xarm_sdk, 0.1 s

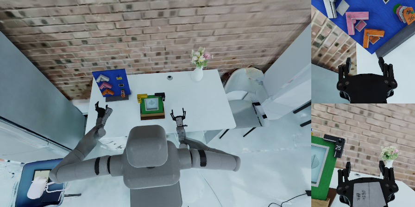R 360 -209 194, 90 9 43, -3 -97 25, 69. L 496 361 113, 99 4 -14, -7 -71 -70, 68. Camera -121 -28 1220, 47 -2 -88, -7 -100 -1
right.set_servo_cartesian([360.2, -208.7, 193.9, 29.9, -60.0, 152.0])
right.set_gripper_position(843)
left.set_servo_cartesian([496.3, 361.4, 113.4, -101.0, -44.2, -80.1])
left.set_gripper_position(832)

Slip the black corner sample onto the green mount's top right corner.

finish()
